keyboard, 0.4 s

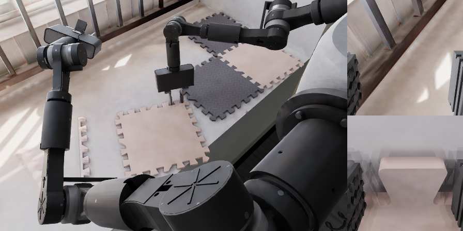R 13 813 757, 6 97 -22, 96 0 28, 39. L -289 527 790, 6 38 92, 94 30 -18, 39. Camera 832, 0 77 64, 100 0 0

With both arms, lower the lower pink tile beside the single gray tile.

R> a1 f2 s1
